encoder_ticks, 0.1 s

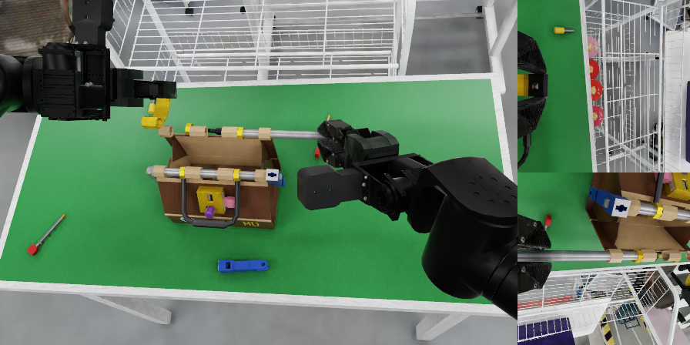R joints -60 -68 82 -118 -10 22 18, 540 -152 200, 61 50 -61, 71 -1 71, 14. L joints -70 39 -64 -85 126 49 61, 610 131 238, 53 -14 -84, -11 -99 10, 27. Camera 157 -198 915, 40 19 -90, 10 -98 -16
1360,1275,2977,704,1935,2294,2252,14,1251,2492,1316,1082,3478,2603,2739,27

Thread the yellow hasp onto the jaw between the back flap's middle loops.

1360,1275,2977,704,1935,2294,2252,0,1259,2440,1316,1083,3488,2544,2785,0
